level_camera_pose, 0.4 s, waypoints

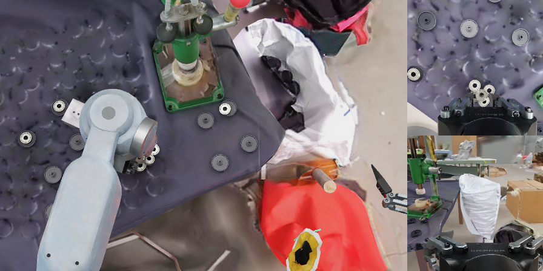R 335 1105 238, -43 29 85, 89 0 45, 103. L -120 1192 245, 3 100 4, 44 -5 90, 28. Camera 1215, 0 97 23, 100 0 0
R584776310457529585589500545103 L470798311503600504544495590028

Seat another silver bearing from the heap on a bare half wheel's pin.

L470798311503600504544495590018
